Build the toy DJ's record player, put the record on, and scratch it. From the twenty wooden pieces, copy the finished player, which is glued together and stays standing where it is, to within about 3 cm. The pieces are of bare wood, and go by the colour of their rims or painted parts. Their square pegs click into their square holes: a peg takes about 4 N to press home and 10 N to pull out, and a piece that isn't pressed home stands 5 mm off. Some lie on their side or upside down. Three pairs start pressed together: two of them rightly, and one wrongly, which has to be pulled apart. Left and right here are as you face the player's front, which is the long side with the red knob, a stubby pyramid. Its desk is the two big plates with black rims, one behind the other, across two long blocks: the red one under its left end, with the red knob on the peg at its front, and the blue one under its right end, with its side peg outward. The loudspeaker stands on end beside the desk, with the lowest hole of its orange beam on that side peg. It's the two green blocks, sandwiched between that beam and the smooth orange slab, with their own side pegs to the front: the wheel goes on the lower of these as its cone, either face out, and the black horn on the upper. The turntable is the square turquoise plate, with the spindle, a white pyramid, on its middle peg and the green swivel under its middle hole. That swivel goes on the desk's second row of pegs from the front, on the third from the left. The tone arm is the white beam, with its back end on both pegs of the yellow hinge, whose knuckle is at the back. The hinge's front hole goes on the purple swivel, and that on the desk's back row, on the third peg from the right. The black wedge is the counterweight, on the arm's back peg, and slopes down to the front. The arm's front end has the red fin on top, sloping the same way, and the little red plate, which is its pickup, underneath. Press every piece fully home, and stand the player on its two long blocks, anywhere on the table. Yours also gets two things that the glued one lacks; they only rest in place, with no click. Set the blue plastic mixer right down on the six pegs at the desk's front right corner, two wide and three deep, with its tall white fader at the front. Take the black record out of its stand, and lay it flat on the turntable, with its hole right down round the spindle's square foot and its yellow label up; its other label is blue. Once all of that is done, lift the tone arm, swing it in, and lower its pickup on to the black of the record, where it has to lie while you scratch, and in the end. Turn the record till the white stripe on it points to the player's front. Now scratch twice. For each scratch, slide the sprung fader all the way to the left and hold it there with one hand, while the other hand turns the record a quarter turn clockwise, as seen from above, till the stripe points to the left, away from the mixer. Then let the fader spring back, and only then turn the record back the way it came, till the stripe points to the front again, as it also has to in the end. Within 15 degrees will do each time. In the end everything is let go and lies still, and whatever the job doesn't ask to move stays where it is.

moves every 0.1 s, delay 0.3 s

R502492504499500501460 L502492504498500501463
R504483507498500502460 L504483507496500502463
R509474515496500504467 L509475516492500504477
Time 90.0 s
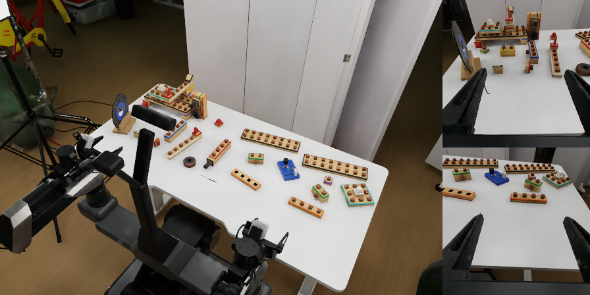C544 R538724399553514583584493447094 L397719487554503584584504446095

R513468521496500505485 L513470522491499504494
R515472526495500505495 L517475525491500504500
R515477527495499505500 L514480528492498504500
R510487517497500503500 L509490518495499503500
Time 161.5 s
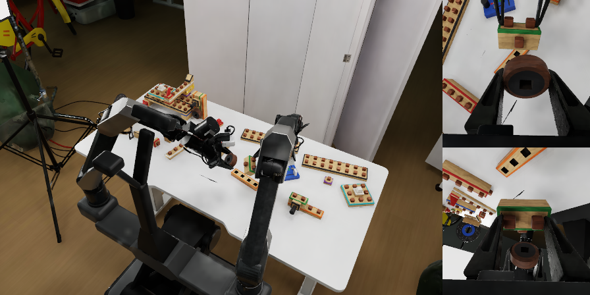C544 R529725465450584523498525403045 L509718462572568514501519402051

R491494499500501503490 L505504504
R491494498 L504501504
R491493498500500502490 L503499503
R494494499 L502498502
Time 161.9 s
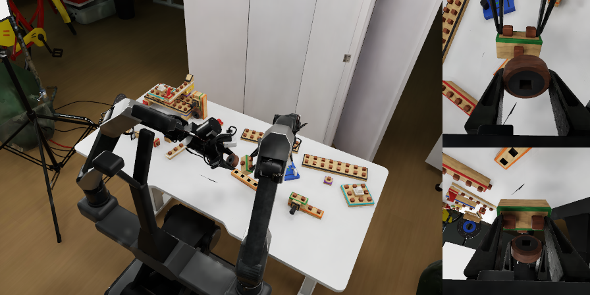C544 R526724465448582523495524403045 L511720462572568514501519402051

R497497500 L501499501
R498497501
R498497501
R498497501
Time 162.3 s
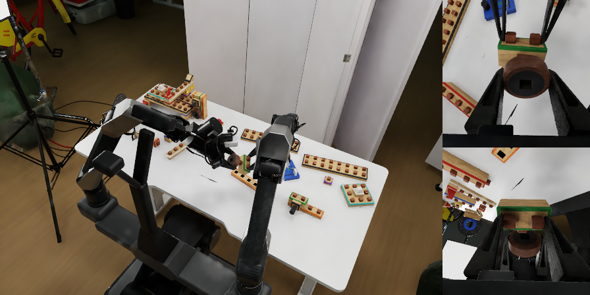C544 R524723464446581522495523403045 L512720463572568514501519402051

R498497501
R498497500
R499498500
hold
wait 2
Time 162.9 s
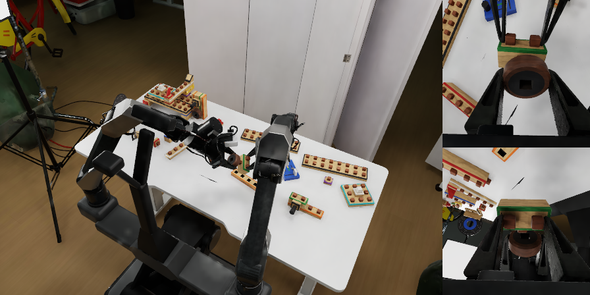C544 R524723464446581523495524403045 L512720463572568514501519402051

L503501502500500499490
L505502503
L506503504
L504503503
L503501502
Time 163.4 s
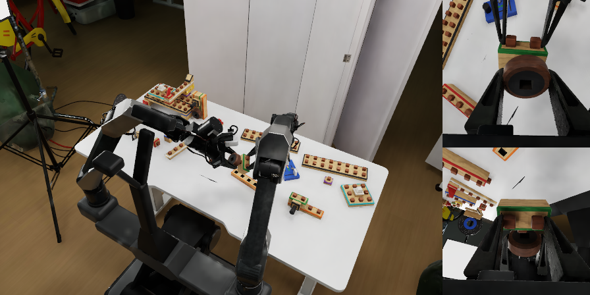C544 R524722464446581523495524403045 L513720463573567514502519402051

L503501501
L502501500
R499499500 L502502500
L502503500
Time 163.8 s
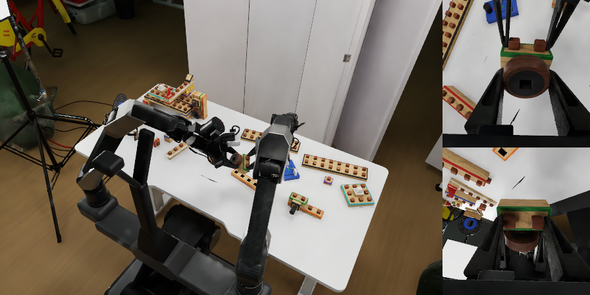C544 R524722464446581523495524403045 L514721464573567514502519402051

R498499500 L501504501
R498499500 L500504501
R498499500 L501503501
R498499500 L501501501
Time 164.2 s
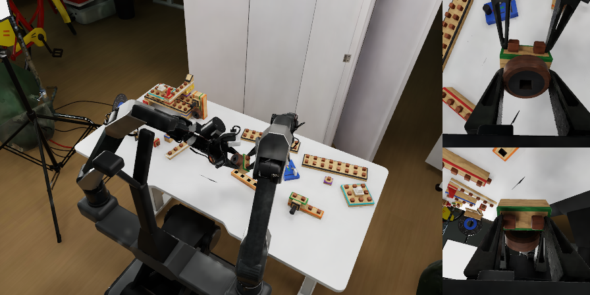C544 R524722464447582523495524403045 L515721464573567514501519402051

R498499500 L501502501
R498499500 L501502501
hold
R498499500
R498499499
R499499499 L499501501
R500500500 L497501500500501501490
L497501500
L497501501
L497501501
L496502501
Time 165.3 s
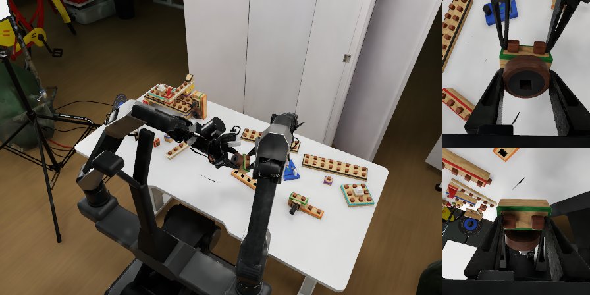C544 R523722464446581523495524403045 L515721464573567513500519402051

L496502501
L496502501
R501500500 L498502501
L500502501
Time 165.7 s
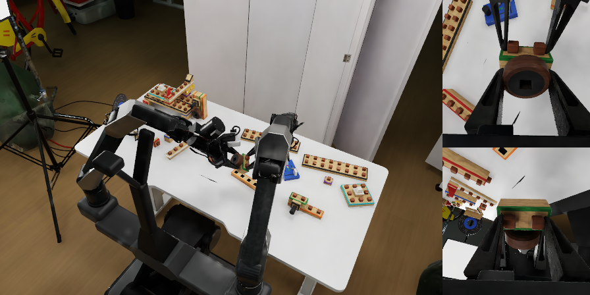C544 R523722464446581523495524403045 L515721464574566513500519402051

hold
L499503500
L499503501
L498503500
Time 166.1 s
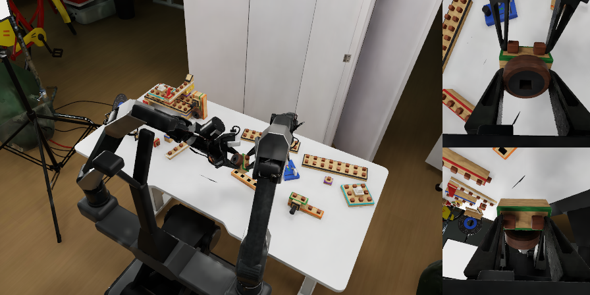C544 R523722464446581523495524403045 L515721464574566513500519402051

L498503501
L499503501
L499502500
hold
hold
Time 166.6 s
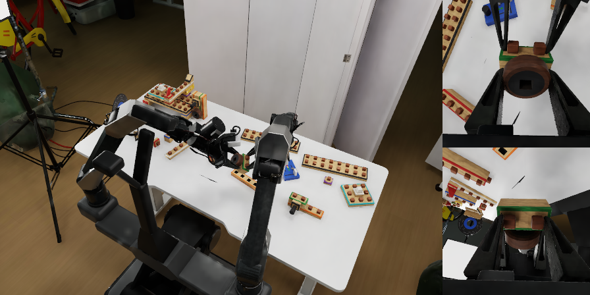C544 R523722464446581523495524403045 L515721464574567513500519402051

R497498499500500501490 L502506501
R495497499500499502490 L504511502
R495497499 L504510502
R493495499501499503490 L502511502500499499490
R490493498502498503490 L500511502500500498490
R489493498502498503490 L499510502500499504490
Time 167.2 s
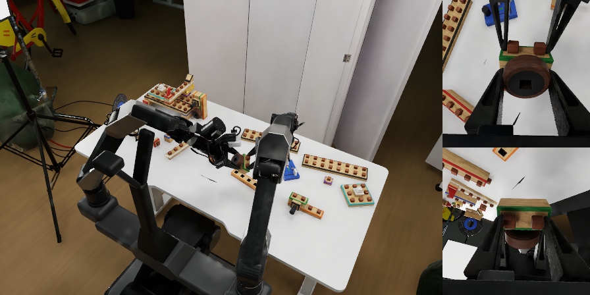C544 R524723464447581523494523403045 L515722465574566513500519402051

R489492499502498503490 L500508502500498510490
R491492499502498502490 L501508502501497505490
R491493498502498502490 L502509502502497498490
R491492498501498503490 L501509502499500498490
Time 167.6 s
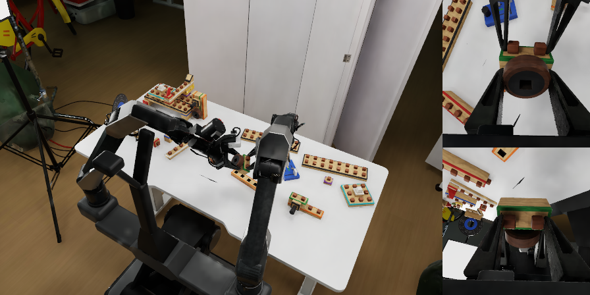C544 R524723464446581523494523403045 L515722465572568513499519402051

R490492498501498503490 L499508501495504501490
R492494499 L500505502497502501490
R495496500502499501490 L500502502
R497497500501500501490 L501500501501498500490
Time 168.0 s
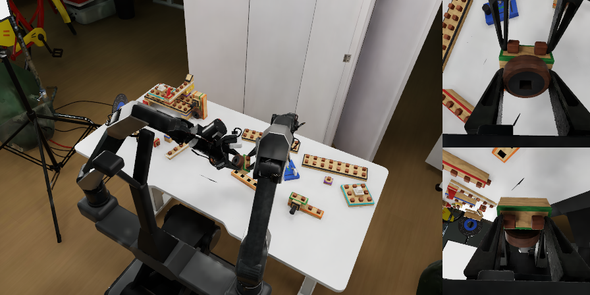C544 R524723464447582522494523403045 L516723464574567511498518402051

R500499500501500500490 L501498500501498499490
R502500500 L501496500501498498490
L501496500
L501497499
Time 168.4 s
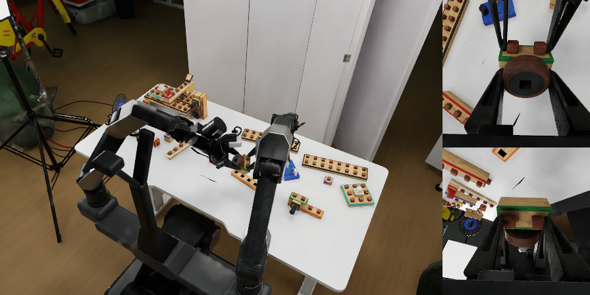C544 R524723464446581523495523403045 L515722465573567511499518402051

L500497499
L500497499
L500497500
L501497500
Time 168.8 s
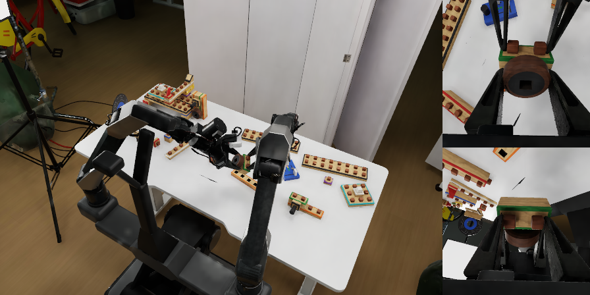C544 R524723464446581523495524403045 L516722465573567512499519402051

L500497500
L500497500
L500497500
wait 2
R494497500500499501490 L502505501
R488493499500498503490 L504511502499500501490
R487492498501498503490 L503512502499500499490
R485491498501498504490 L502514503499501497490
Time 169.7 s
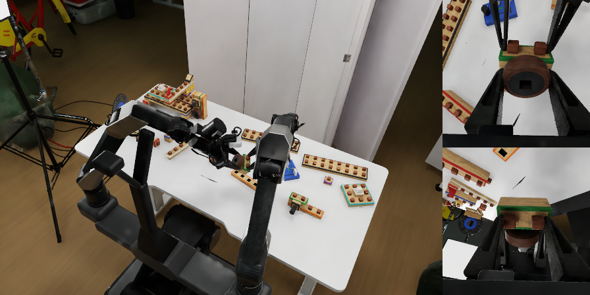C544 R524723464446581523495524403045 L516722465574566513500519402051

R485490498501498505490 L502513503499500503490
R485490499501497505490 L502511503500498510490
R485491499502497504490 L502513503501497507490
R486492499501497504490 L503513503503497499490
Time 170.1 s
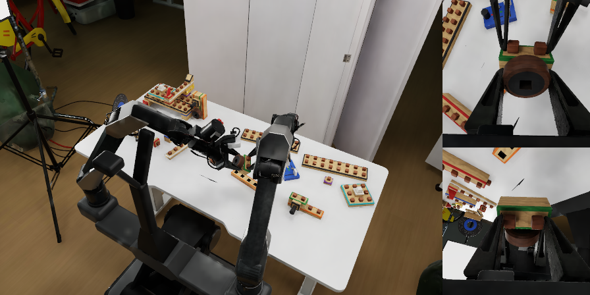C544 R524723464447581523494524403045 L516723465576564512500518402051

R486492498501497504490 L503513502499501499490
R485492497500498505490 L502512501495505502490
R488494498500499504490 L502509502497504502490
R491496499501498502490 L502506502500501501490
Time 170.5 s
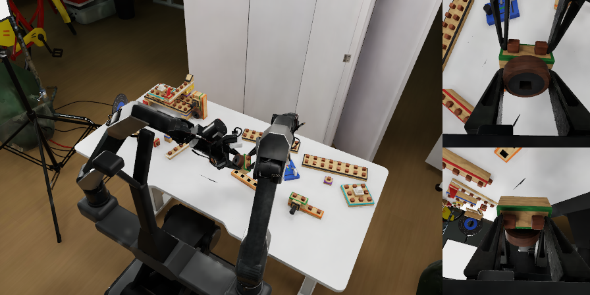C544 R524722464447581523495524403045 L516723465574566514502519402051

R494496500501498502490 L502504501501500500490
R496498500500499501490 L502502501501499499490
R498500500500500500490 L502500501
R500502500 L502498500501499499490
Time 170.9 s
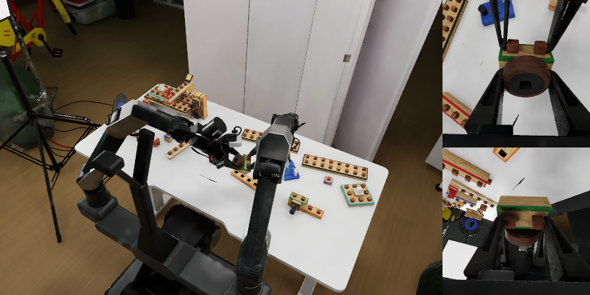C544 R524722464447581523494524403045 L516723465574567510499516401051

L502498500
hold
hold
hold
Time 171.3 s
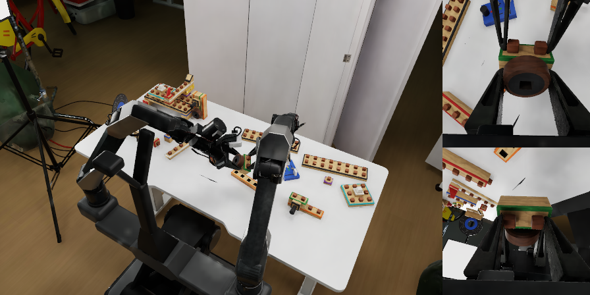C544 R524723464447581523494524403045 L516723465574566512500517402051

hold
R492496499500499502490 L503506501
R485492498500497504490 L505511502499500501490
R483490498501497505490 L505512502499501499490
R480489497501496506490 L504515502500501497490
R480488497501496506490 L504512503500500502490
R479488497501496506490 L504510502500499509490
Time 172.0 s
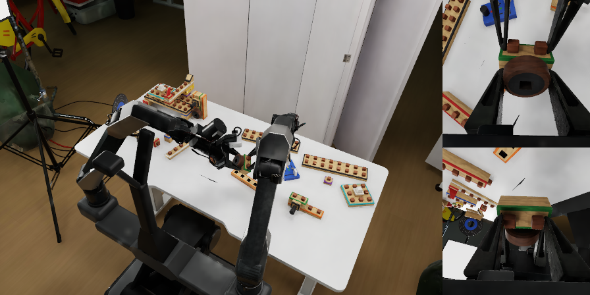C544 R525723464447582523494524403045 L516723465575566511500517401051

R480489497501496505490 L504512502501498506490
R481490497501496505490 L504513502502497498490
R480489497501496505490 L505511502499501497490
R480489497501496506490 L504510502496506500490
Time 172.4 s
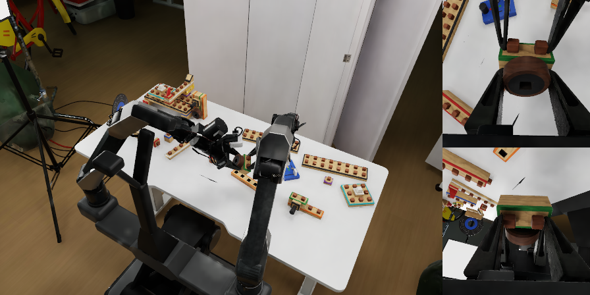C544 R524723464447581523494524403045 L516723465572568513500518402051

R484491498501497505490 L503506503497504501490
R487493499501498504490 L502504502
R490495499501498503490 L502503501501499500490
R492496499501499502490 L502502501
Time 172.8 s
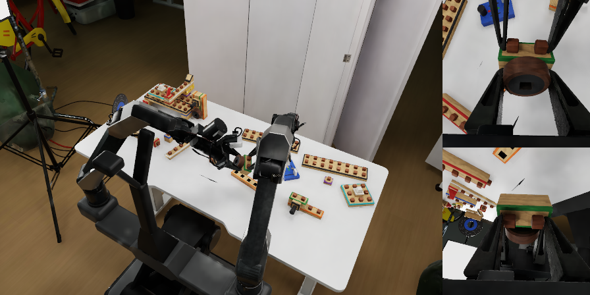C544 R525723464447582523495524403045 L516724465574566508498515401051

R495498499500499501490 L502500500501499499490
R497499500500500500490 L502499500
R500500500 L502497500
L502497500501500498490
